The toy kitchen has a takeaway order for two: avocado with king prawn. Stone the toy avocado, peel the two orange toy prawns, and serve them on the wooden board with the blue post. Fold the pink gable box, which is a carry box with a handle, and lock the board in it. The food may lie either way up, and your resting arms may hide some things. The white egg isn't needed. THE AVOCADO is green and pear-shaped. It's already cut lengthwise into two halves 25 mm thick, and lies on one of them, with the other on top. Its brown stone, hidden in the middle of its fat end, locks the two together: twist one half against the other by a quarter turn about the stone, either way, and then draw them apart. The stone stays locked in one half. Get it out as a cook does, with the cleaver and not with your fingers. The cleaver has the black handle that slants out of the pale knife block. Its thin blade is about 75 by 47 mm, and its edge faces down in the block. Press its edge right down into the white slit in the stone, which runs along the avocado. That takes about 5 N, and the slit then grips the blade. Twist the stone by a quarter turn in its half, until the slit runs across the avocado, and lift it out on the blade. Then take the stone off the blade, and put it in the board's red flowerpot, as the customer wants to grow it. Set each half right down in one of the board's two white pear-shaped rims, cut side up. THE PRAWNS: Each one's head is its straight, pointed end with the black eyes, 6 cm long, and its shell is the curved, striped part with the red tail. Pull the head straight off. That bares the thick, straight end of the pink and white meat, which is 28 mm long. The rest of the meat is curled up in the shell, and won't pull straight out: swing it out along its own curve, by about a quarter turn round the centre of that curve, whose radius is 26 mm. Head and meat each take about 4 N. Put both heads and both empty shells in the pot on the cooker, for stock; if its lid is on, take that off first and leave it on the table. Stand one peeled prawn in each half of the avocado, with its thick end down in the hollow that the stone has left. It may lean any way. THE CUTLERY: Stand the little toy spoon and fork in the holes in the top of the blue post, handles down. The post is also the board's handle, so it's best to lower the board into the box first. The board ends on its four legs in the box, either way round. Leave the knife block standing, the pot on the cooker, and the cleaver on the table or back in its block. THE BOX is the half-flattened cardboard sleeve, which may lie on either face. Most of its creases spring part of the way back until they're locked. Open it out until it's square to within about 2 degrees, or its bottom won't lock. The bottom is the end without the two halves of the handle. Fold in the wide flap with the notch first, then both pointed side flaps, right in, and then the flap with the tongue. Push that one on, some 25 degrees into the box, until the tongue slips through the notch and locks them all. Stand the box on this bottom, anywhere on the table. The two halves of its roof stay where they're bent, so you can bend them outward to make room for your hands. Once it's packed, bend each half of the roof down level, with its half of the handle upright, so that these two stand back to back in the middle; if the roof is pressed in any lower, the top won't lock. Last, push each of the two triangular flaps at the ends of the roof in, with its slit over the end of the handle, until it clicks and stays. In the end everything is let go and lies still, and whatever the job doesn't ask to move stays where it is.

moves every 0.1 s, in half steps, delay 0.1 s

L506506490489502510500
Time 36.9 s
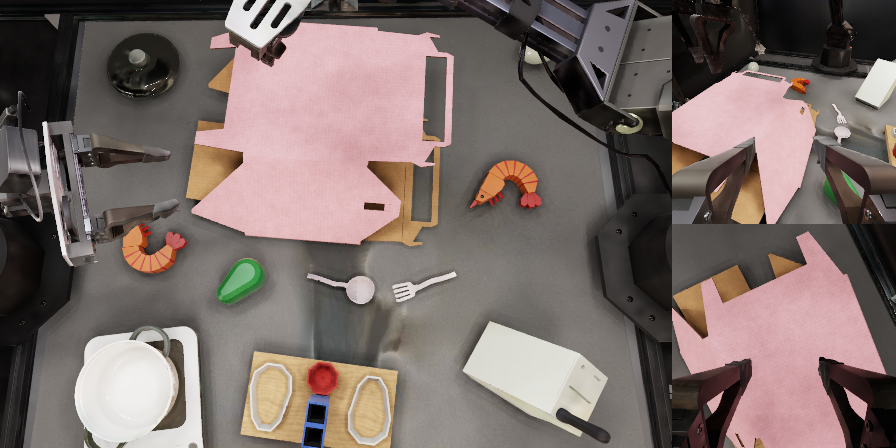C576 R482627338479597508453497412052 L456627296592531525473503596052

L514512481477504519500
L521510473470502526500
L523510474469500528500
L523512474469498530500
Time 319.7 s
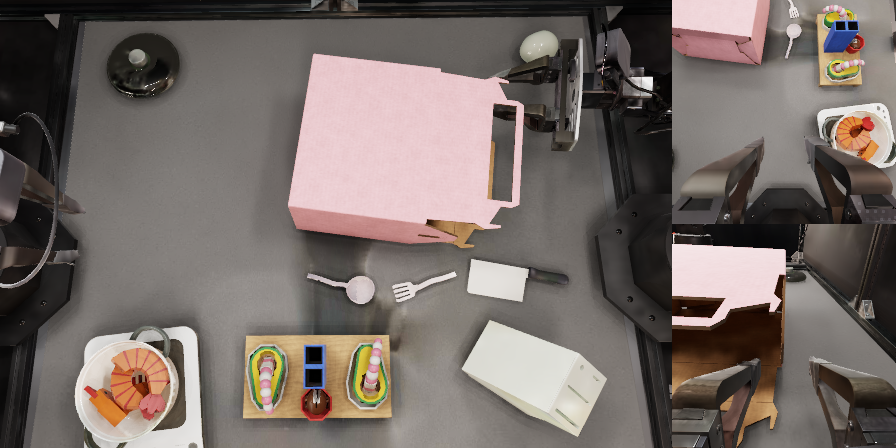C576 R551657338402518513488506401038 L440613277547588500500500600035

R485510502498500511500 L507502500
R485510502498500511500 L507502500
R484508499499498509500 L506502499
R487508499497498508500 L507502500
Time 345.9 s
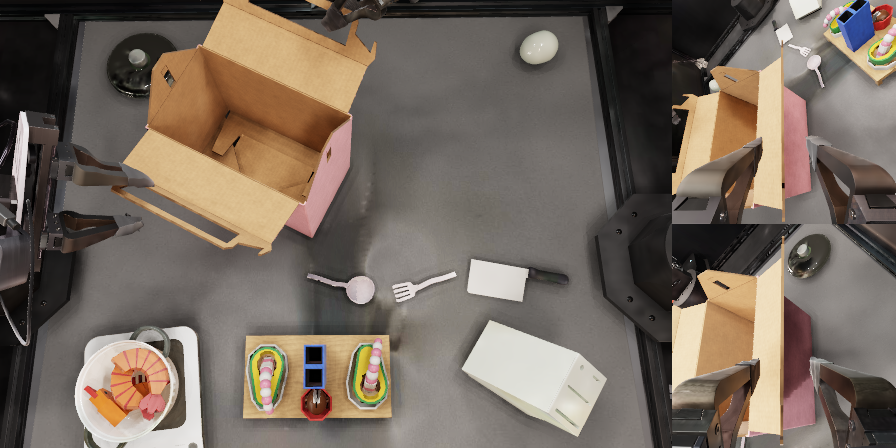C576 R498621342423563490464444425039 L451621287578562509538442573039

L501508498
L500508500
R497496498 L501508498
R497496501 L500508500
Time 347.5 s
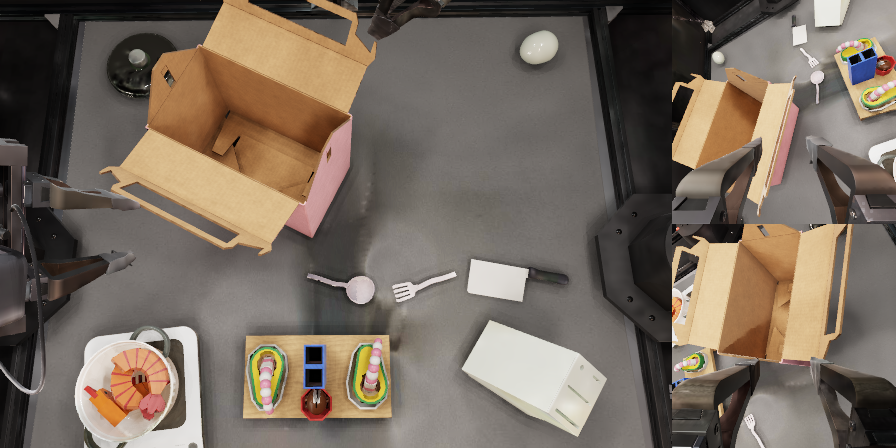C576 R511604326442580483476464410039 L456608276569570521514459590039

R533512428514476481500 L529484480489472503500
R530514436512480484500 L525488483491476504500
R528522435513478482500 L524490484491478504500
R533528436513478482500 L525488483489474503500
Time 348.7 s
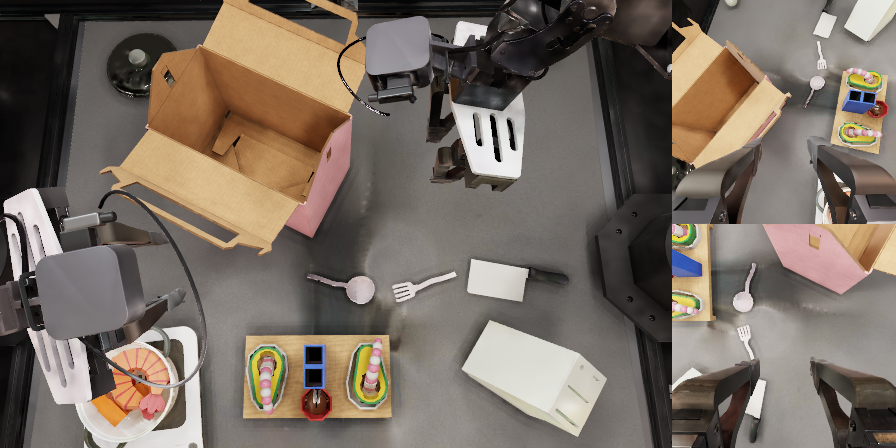C576 R527623294478597488507489401039 L467607268549581532471480594039

R519544462507486488500 L516494489493484500500
R519554462509488489500 L520494487491480499500
R522566453509484485500 L520496487490476501500
R518554459507486488500 L517496492493480500500
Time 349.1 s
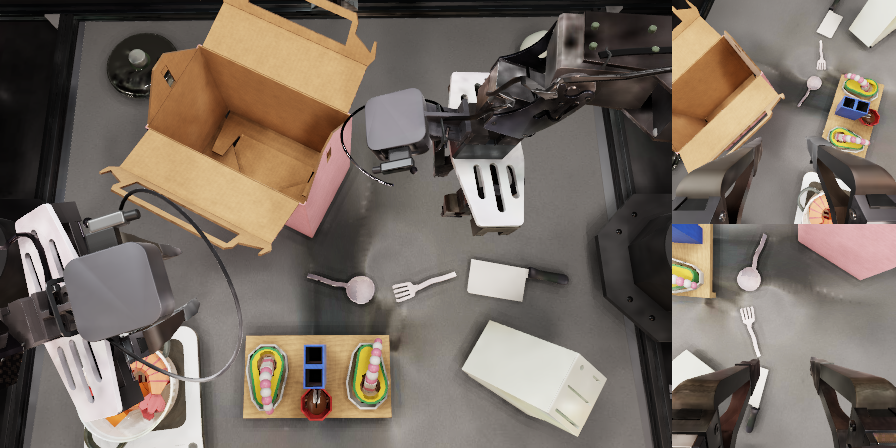C576 R530630289484598491513493401039 L469607265544584532462485591039

R519560462508488486500 L517494492493480500500
R520568463508488486500 L520498491491478499500
R522578457508486486500 L521500489490474501500
R517560468506490490500 L517496496493480500500
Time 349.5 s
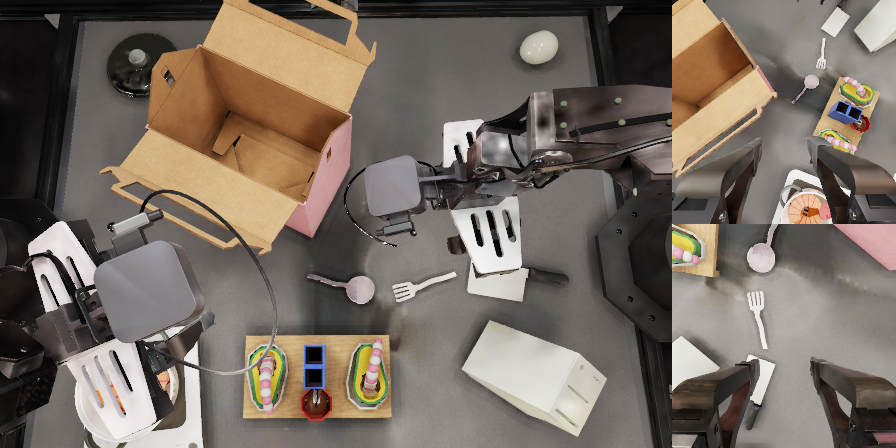C576 R533641282492600495521497402039 L472608262537587532450490586039

R518562471506490490500 L517496496493480500500
R518572471507490488500 L518498494491478499500
R520582463508486486500 L521500489490474501500
R517560473506490490500 L517498496494480499500
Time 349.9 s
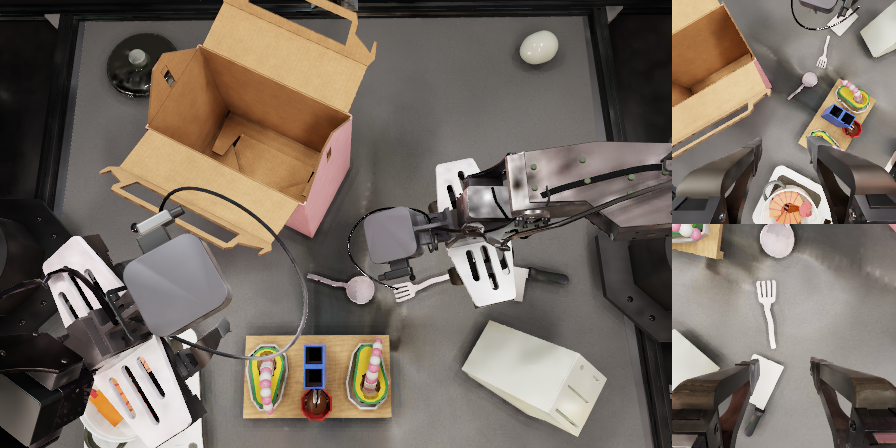C576 R535651277497600498527499404039 L475609260532590531440493580039

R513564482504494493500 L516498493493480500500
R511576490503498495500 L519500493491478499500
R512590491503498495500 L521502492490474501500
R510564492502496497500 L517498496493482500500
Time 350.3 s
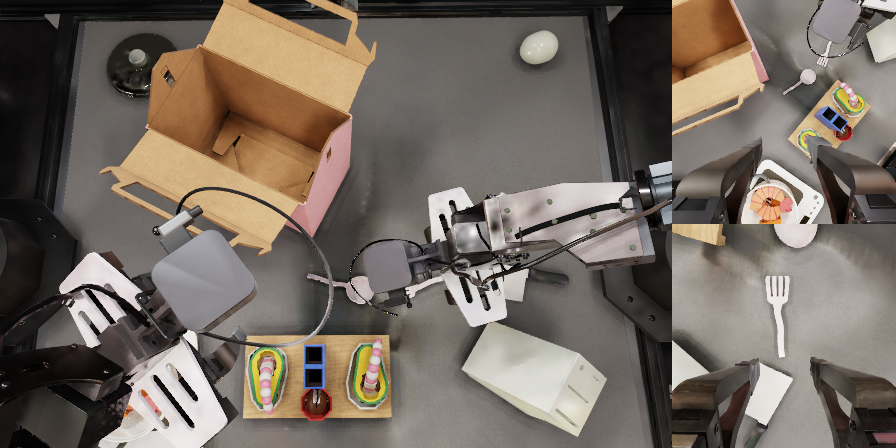C576 R536662275499600499529499404039 L477611258527592529432497573039

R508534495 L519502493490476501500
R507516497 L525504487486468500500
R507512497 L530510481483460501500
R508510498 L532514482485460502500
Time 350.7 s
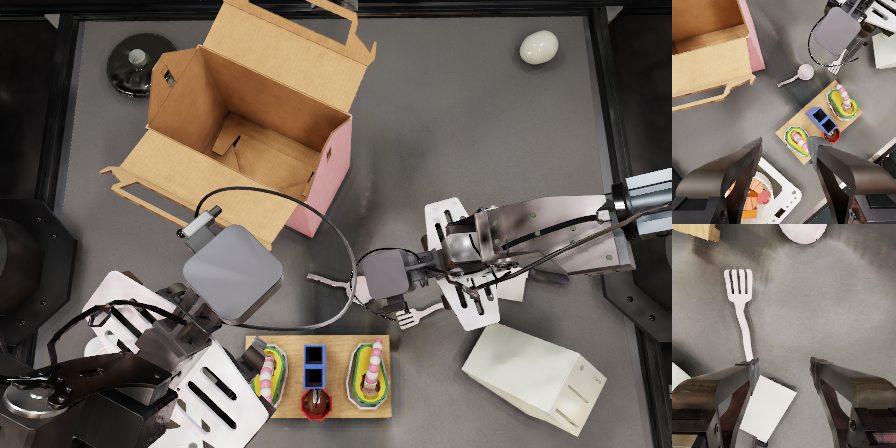C576 R536665275499600499529500404039 L481613255520595525420501560039

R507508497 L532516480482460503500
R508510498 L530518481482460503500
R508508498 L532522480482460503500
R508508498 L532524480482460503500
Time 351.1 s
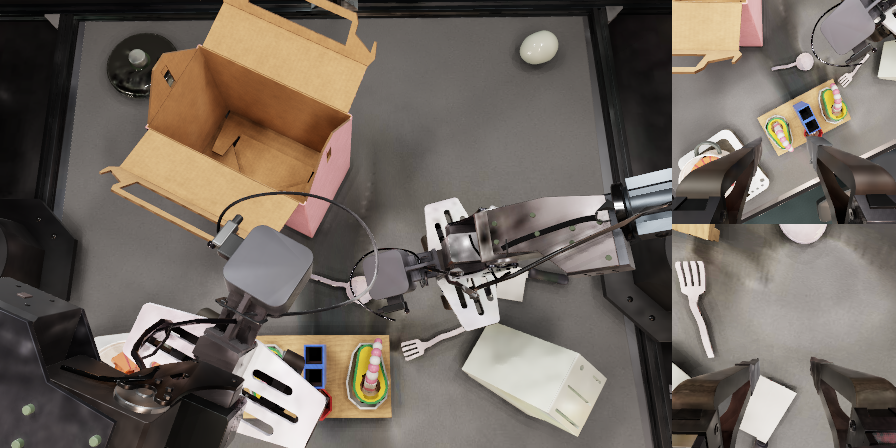C576 R536665275499600499529500404039 L487619250510598516407503536039

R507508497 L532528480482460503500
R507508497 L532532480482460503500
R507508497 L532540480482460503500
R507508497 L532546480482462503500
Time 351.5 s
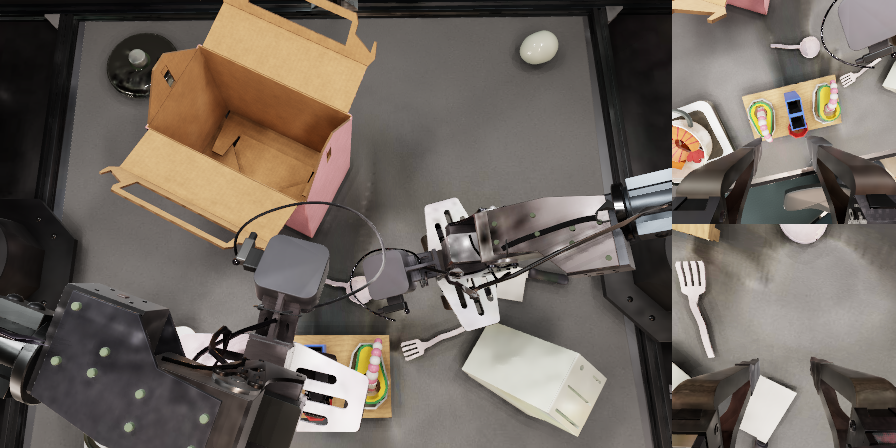C576 R536665275499600499529500404039 L492628246503600506401502513039

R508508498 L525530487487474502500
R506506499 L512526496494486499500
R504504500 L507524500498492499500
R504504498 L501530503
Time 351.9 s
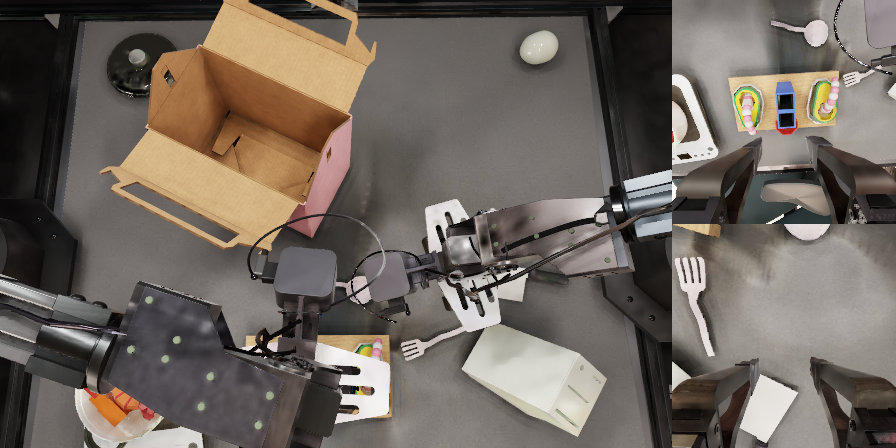C576 R537666274500600500530500405039 L494634244502600501400502504039

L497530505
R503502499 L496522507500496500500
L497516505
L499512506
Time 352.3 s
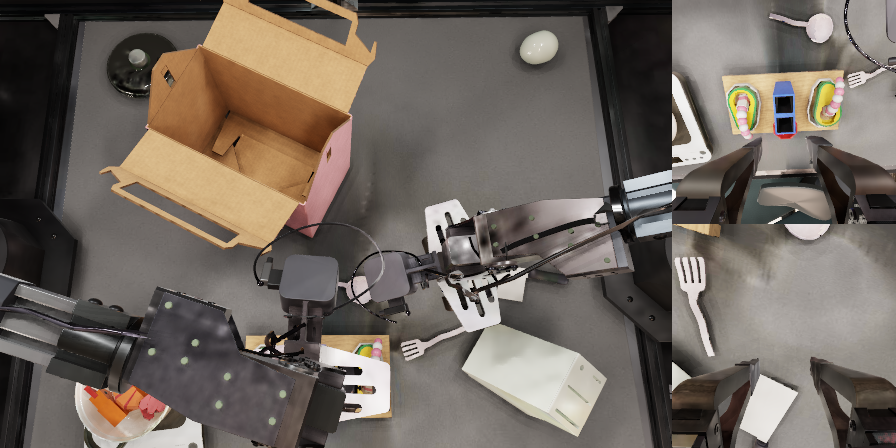C576 R537666274500600500530500405039 L495639244501600500400501503039

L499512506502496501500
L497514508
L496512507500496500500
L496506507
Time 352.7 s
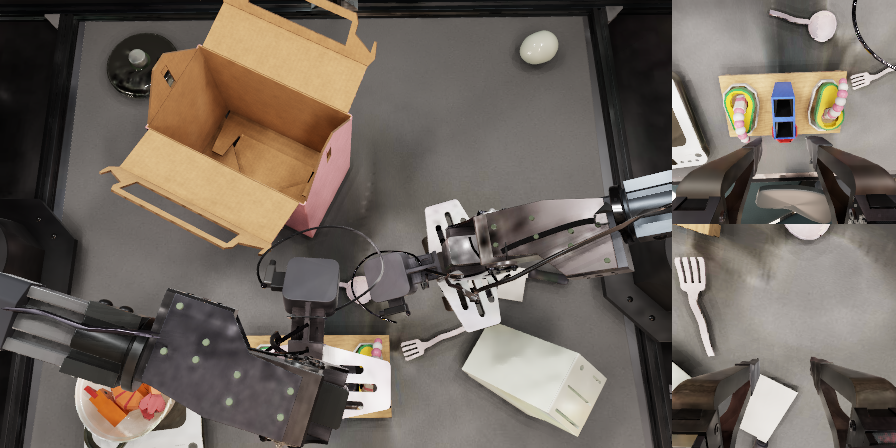C576 R537666274500600500530500405039 L495642244501600499400501502039

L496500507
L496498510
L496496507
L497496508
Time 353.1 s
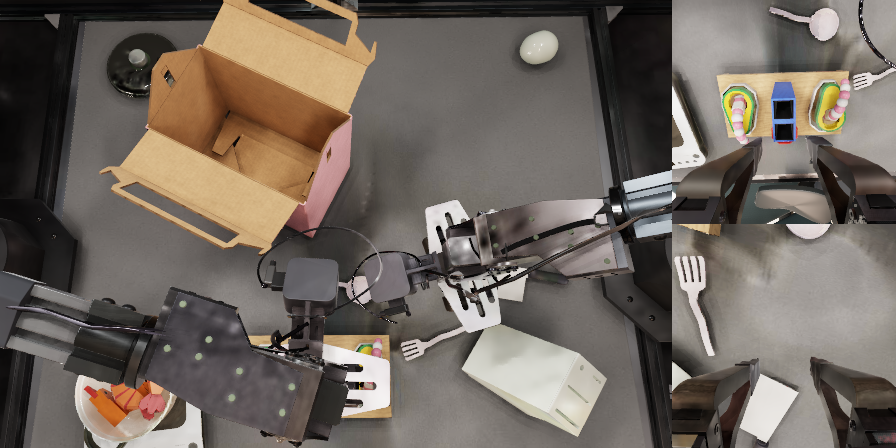C576 R537666274500600500530500405039 L495643244500600499400500501039

L496494507
L496494507
L497494508
L497492508
L496494507
L497494508
L496494507
L496494507
L497494508
L497494508
L497494508
L497494508
L497510512504496500500
L499520513504496500500
L499524513
L500522512
L497520508
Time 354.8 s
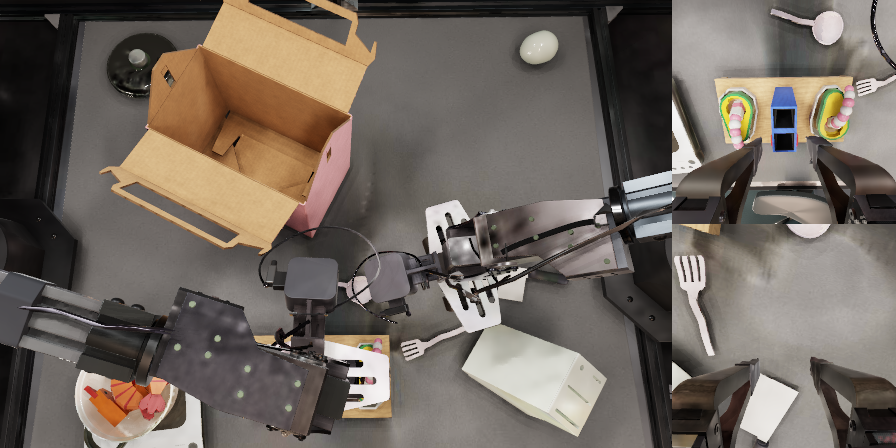C576 R537666274500600500530500405039 L495647245500600500400500500039

L499516506
L499510506
L497510505
L497512508
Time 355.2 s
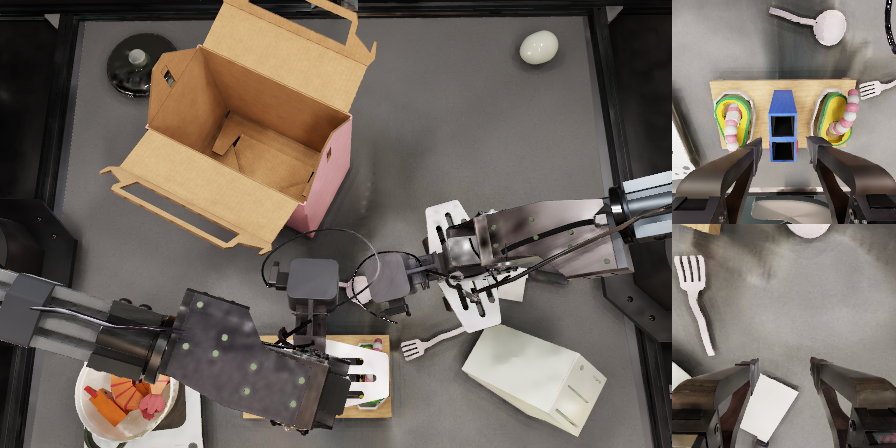C576 R537666274500600500530500405039 L495649245500600500400500500039

L497514505
L497514505
L497508505
L499502506
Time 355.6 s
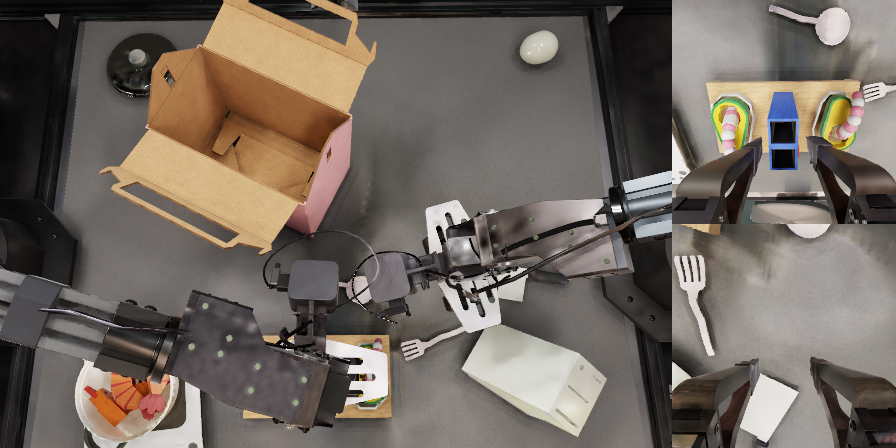C576 R537666274500600500530500405039 L495652245500600500400500500039

L497498505
L497498508
L499498506
L499496506
L499494506
L499496506
L498496503
L500496504
L499496506
L499496506
L499496506
L497496505
R500500500500500500485 L498496503503500499460
R500500500500500500485 L500496504503500499460
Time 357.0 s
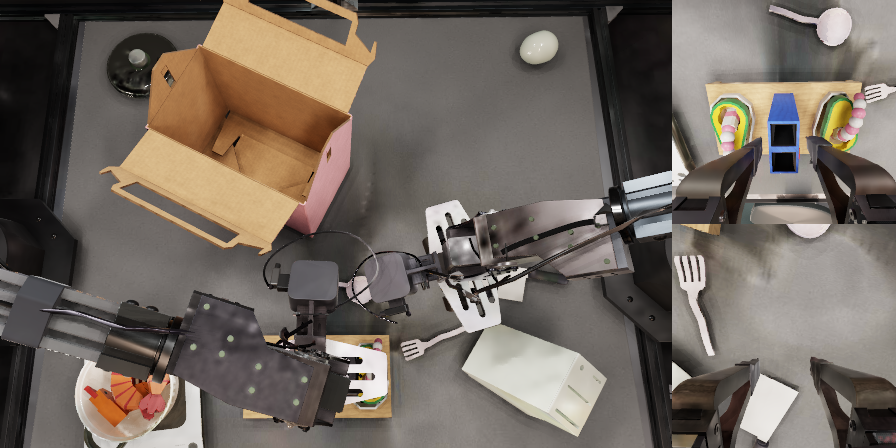C576 R537666274500600500530500405034 L495652245500600501400500500025

R500500500500500500491 L498496503503500499475
L498496503502500501477
L499496502502500501477
L499496502501500498477
L499494502
L499496502
L498496503
L498496503
L501464498
L504436493500502496490
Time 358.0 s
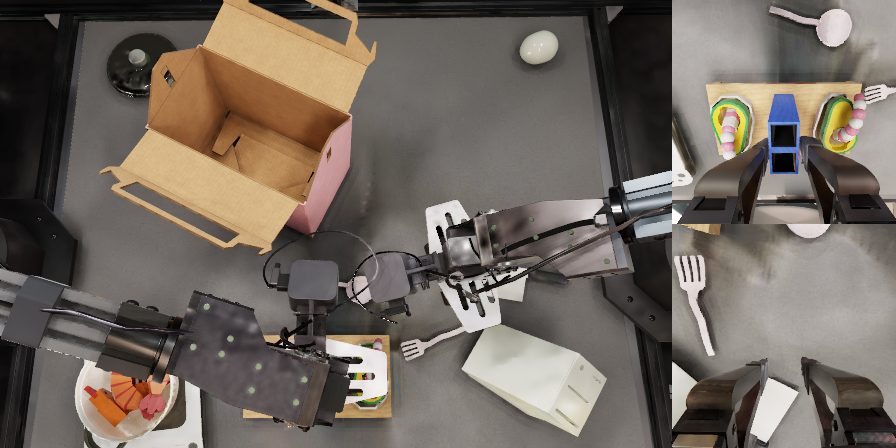C576 R537666274500600500530500405025 L494651246499600501400499500024

L505412489499504494490
L510394487498506492490
L509404485499504490490
L506400483499506490490
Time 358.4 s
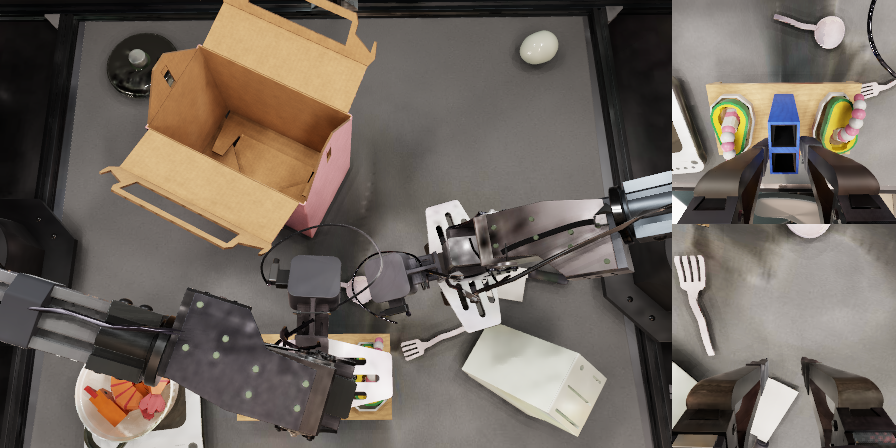C576 R537666274500600500530500405025 L495642245498600501400498500024

L504394479498508492490
L503394480496508491490
L493392489497510489490
L482388496496512491490
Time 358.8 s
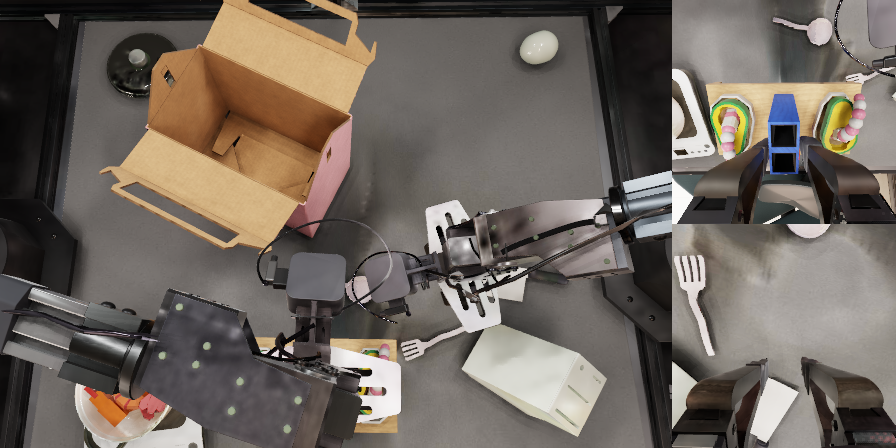C576 R537666274500600500530500405025 L495629244498600501400498503024

L480396497498512492490
L471400508498510492490
L461402521498510492490
L465412523498510492490
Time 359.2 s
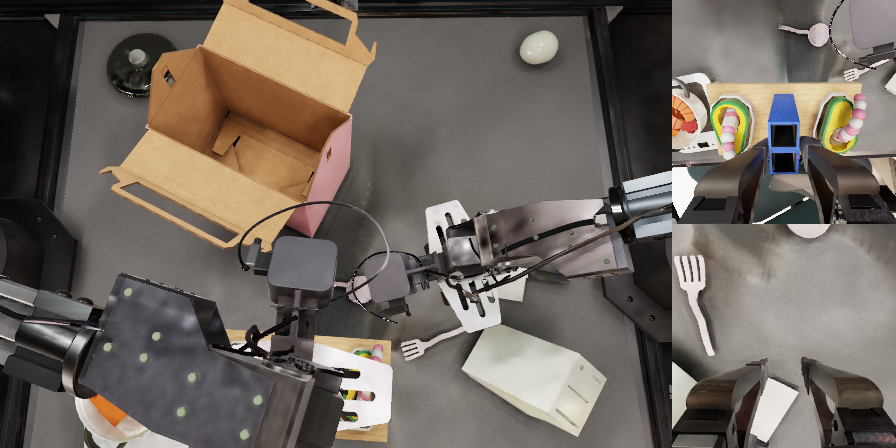C576 R537666274500600500530500405025 L490617246498600501400498509024

L460414530500510493490
L457418535500510496490
L458424533499508494490
L460420534500508493490
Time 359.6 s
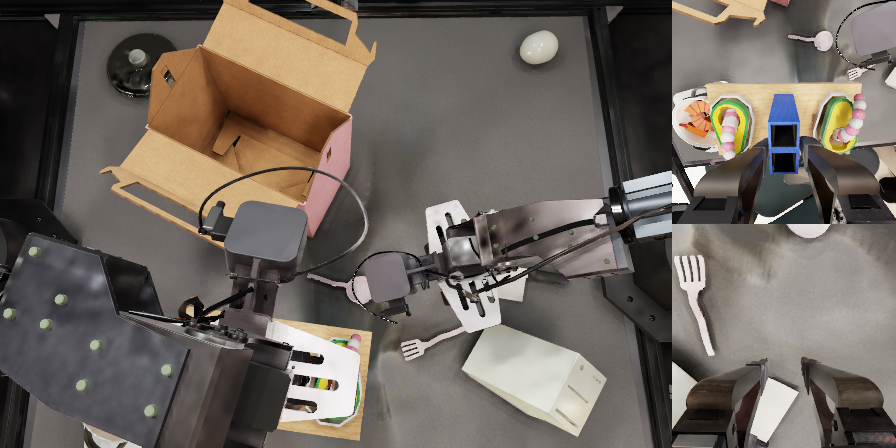C576 R537666274500600500530500405025 L484608250498600501401498515024

L457416535498510492490
L462420531498508492490
R498490477502498501500 L464422539498508492490
R494478456500498504500 L462424550499510494490
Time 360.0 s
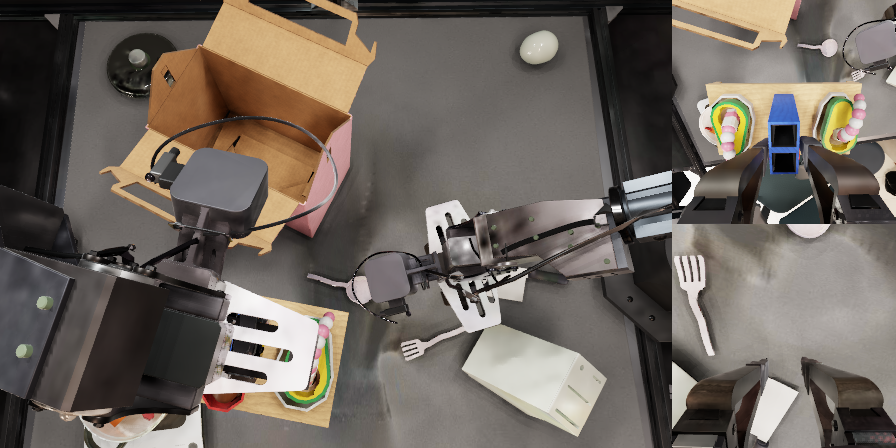C576 R537666274501600500529500404025 L478599255498600501402498520024

R492472448499496506500 L465432549500510493490
R494478445500496504500 L472446560499508494490
R496484441 L481462573499510494490
R498490447499496502500 L486470569500508496490
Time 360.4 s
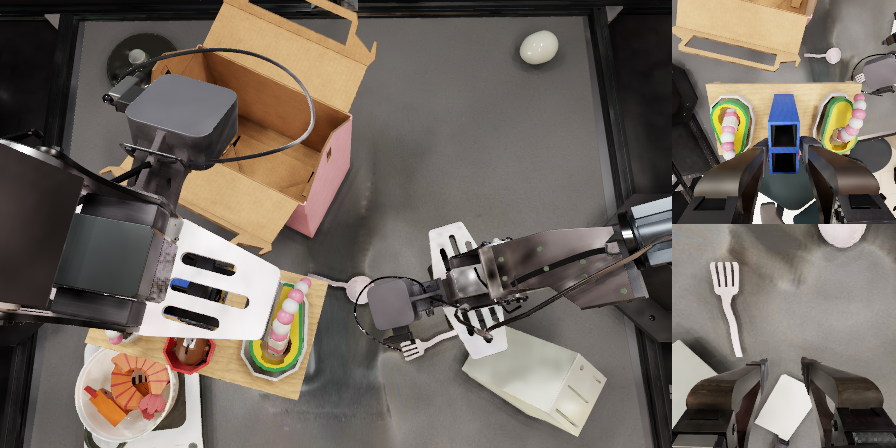C576 R538664265500600500531500405025 L474593265498600501404498527024

R498500450 L490478574500506496490
R500508451499496502500 L494484574500510496490
R499508452 L497488569500508496490
R497504467 L500492575500506496490
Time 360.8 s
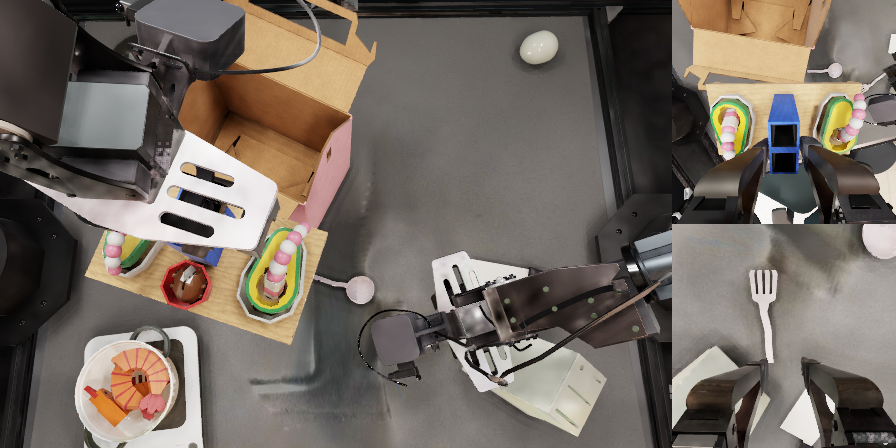C576 R539665257500600500534500406025 L474592278498600501405498531024

R493498484 L504494578499508497490
R490496494 L503494570499508497490
R492496495 L507496572499506497490
R493496496 L507494575500508496490
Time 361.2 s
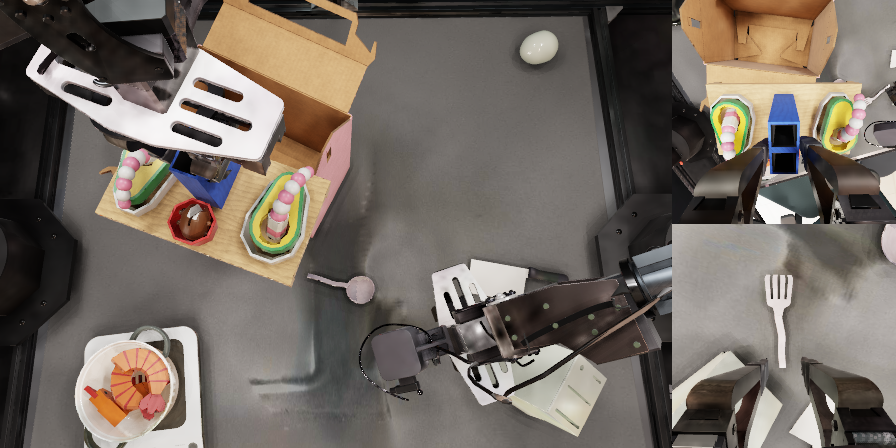C576 R539665256500600500534500406025 L475592292498600500407498537024

R496496495 L506494570500508496490
R496496495 L506494574500508496490
R498498496 L508494571500508496490
L507494565501506498490
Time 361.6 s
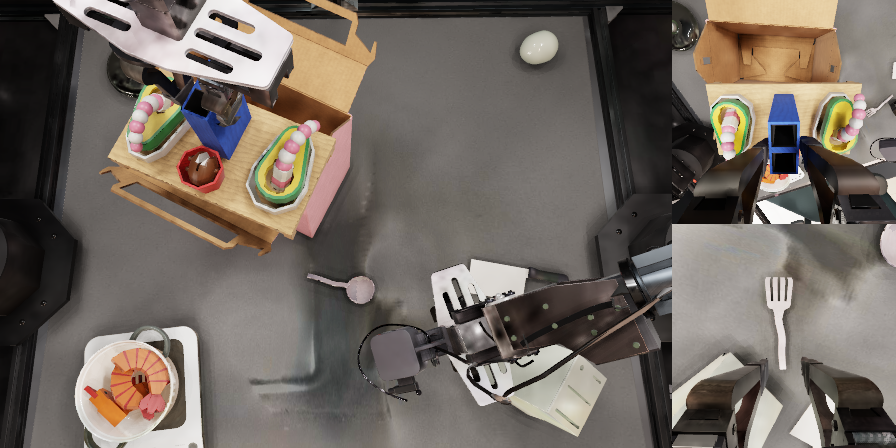C576 R538665256500600500534500406025 L476593305498600500409499541024

L503490544
L502490534502504497490
L504490531500506496490
L505492534500506496490
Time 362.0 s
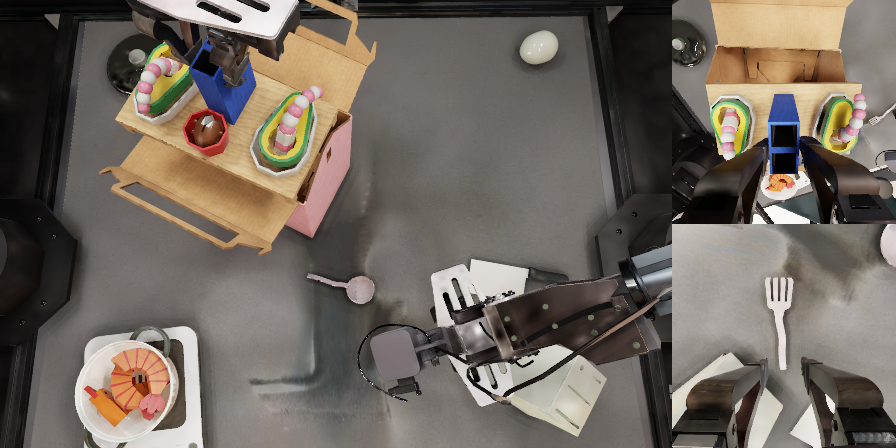C576 R538665255500600500534500406025 L477594312498600500410498543024

L502492532
L501490524
L502488520503504495490
L502488515502504497490
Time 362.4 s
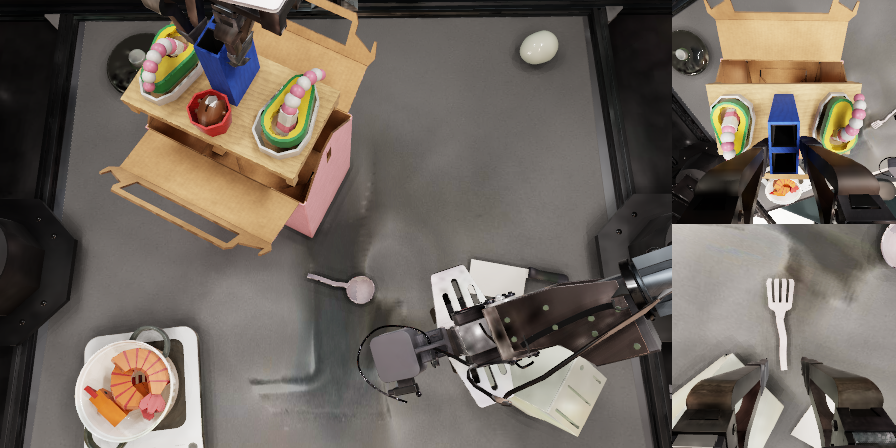C576 R538665255499600500534500406025 L477594316498600499410498544024

L501486517
L502488520
L502488513
L502488508503502495490
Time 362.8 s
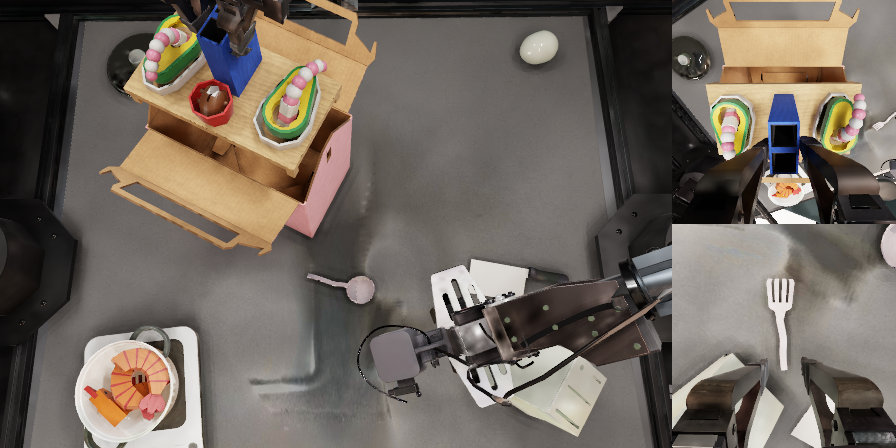C576 R538665255499600500534500406025 L477595318498600499411498545024

L502486501503504495490
L502486501503504495490
L500486500
L499488502
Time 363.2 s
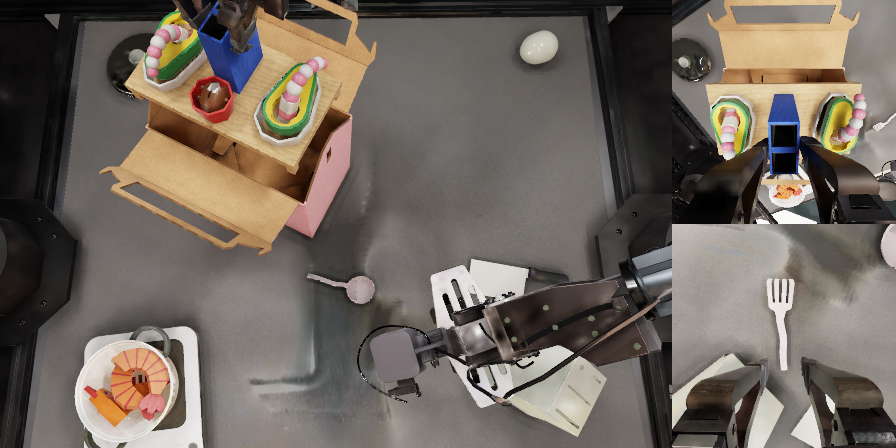C576 R538665255499600500534500406025 L477595318498600499411498545024

L500488500
L497486501
L497486501
L497488501
L498486499
L498486499
L497486501
L497488501
L497486501
L498488499
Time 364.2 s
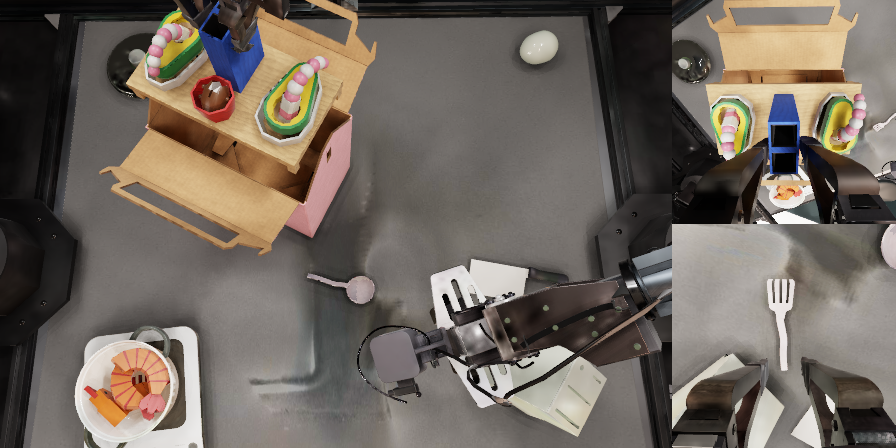C576 R538665255499600500534500406025 L478595319498600500411499546024

L498486499
R508516503 L493494496500498496490
R515532507502500497500 L487500494
R515540507 L488518493
R516544508 L492528495501498494490
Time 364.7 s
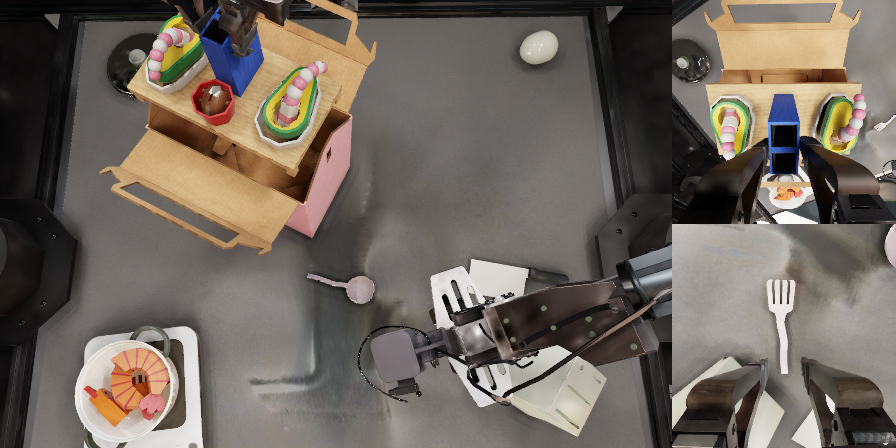C576 R539669255500600500534500406025 L477598318498600499411499546024

R510542506 L494538499
R509540508 L497542498
R507528507 L496544500
R510518506 L497546498
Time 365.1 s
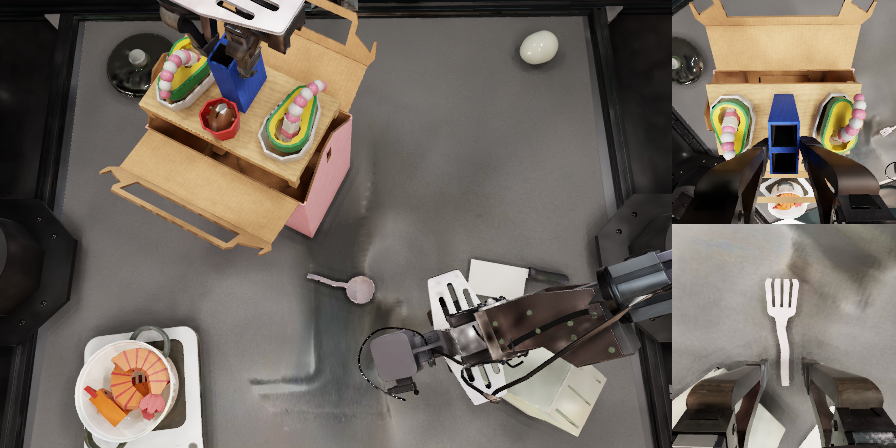C576 R539674255500600500534500406025 L477607318498600499411499546024

R507508507 L496552500
R509508508 L497556498
R509508508 L498562499
R510508506 L497568501
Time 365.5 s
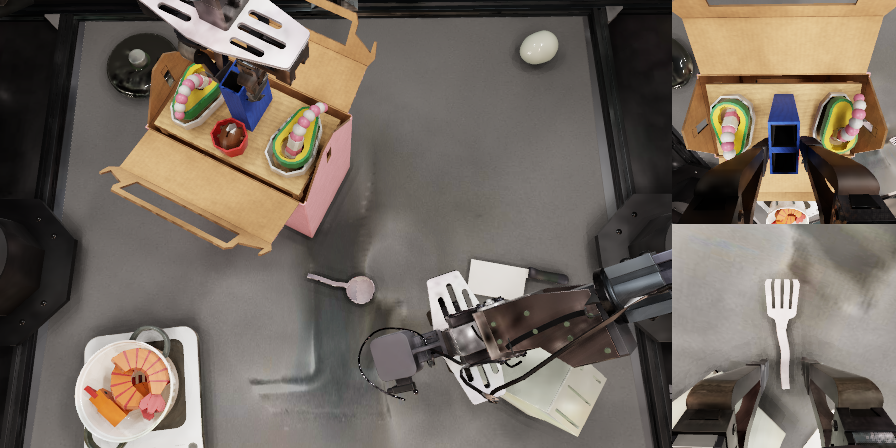C576 R539674255500600500534500406025 L477621318498600499411499546024

R509508508 L498540499
R507506507 L498540499
R509508508 L500552500501500498490
R510508506 L500550500
